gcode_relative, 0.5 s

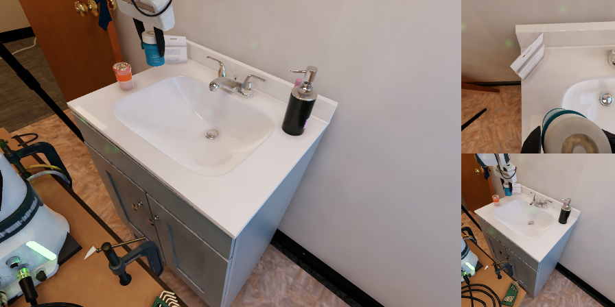R 522 216 100, 13 0 -99, -2 -100 0, 63. Camera 37 -415 432, 59 38 -71, 60 -80 7

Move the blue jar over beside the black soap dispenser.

G91 G1 X-27.7 Y-108.3 Z6.1 A0.4 B0.1 C-3.4 S21.8
